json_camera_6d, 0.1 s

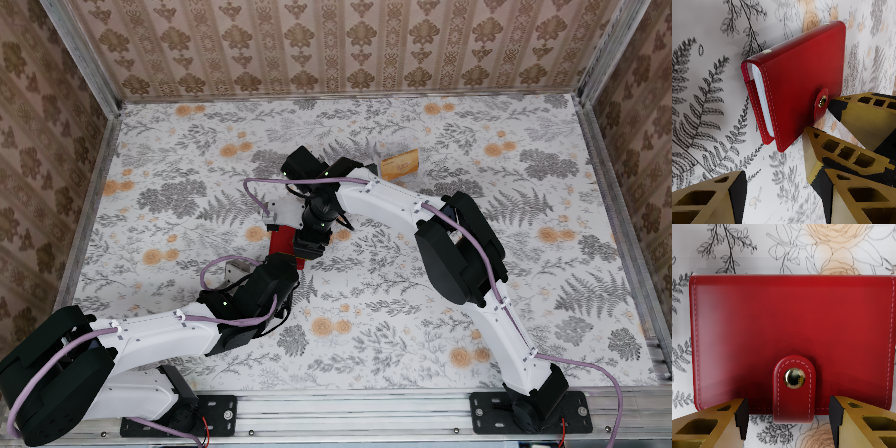R -65 32 1039, -33 46 82, 6 -86 50, 43. L -96 95 979, 22 -31 93, 15 -93 -34, 40. Camera 947, -3 -50 -86
{"right": {"position": [-0.065, 0.032, 1.039], "rotation": [-0.940, -0.221, -0.259, 0.064, -0.862, 0.503], "gripper": 0.043}, "left": {"position": [-0.096, 0.095, 0.979], "rotation": [-0.965, -0.210, 0.156, 0.148, -0.929, -0.340], "gripper": 0.040}}

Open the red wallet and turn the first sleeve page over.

{"right": {"position": [-0.067, 0.029, 1.038], "rotation": [-0.937, -0.225, -0.267, 0.063, -0.862, 0.502], "gripper": 0.038}, "left": {"position": [-0.096, 0.096, 0.980], "rotation": [-0.965, -0.213, 0.153, 0.151, -0.929, -0.337], "gripper": 0.040}}
